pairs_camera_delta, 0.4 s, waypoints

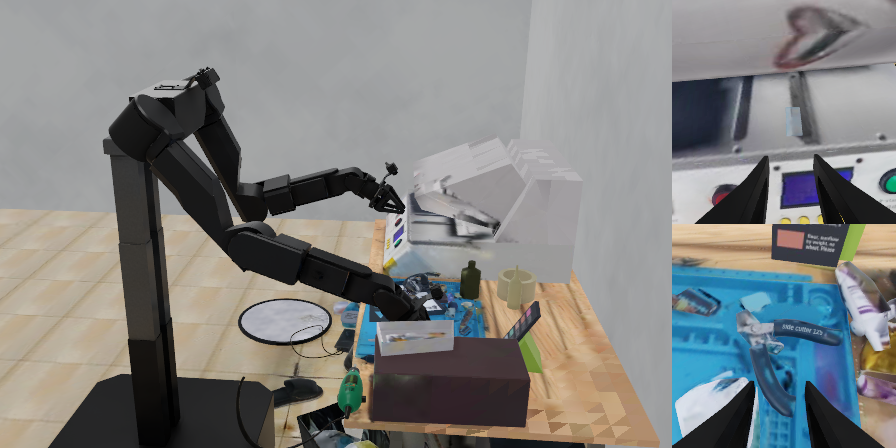R 223 270 1665, 69 69 21, -6 35 -94, 38. L 194 -46 2148, 85 53 6, -15 34 -93, 33. Camera 846, 0 -94 -34

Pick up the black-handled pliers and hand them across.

R: position x=+0 y=+0 z=+0 rotation rx=+0.1 ry=+0.0 rz=+0.1 grip=+1 | L: position x=+0 y=-3 z=-3 rotation rx=-0.4 ry=+0.7 rz=-0.5 grip=+1
